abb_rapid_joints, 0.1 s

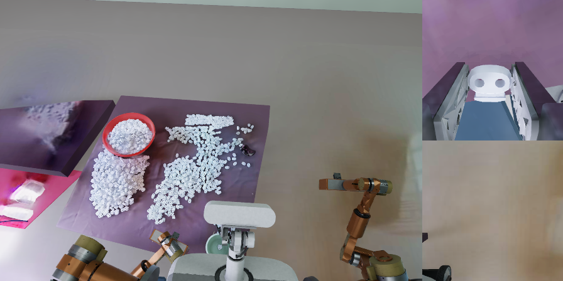R joints 157 -68 -63 -116 15 125 -3, 427 -465 163, 29 -1 -96, -1 -100 0, 84. L joints 52 100 -52 -122 16 121 -25, 141 233 46, 0 1 -100, -37 -93 -1, 21. Camera 6 54 1358, 46 3 -89, 6 -100 0
T_ROB_R: MoveAbsJ [156.9,-68.4,-62.7,-115.5,14.9,125.4,-3.1], vmax, fine, tool0;
T_ROB_R: g_MoveTo 83.7;
T_ROB_L: MoveAbsJ [51.8,100.2,-51.9,-121.9,16.4,120.8,-25.0], vmax, fine, tool0;
T_ROB_L: g_MoveTo 20.7;

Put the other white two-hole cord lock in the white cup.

T_ROB_L: MoveAbsJ [50.9,100.9,-51.0,-123.6,17.1,123.7,-25.0], vmax, fine, tool0;
T_ROB_L: g_MoveTo 11.7;
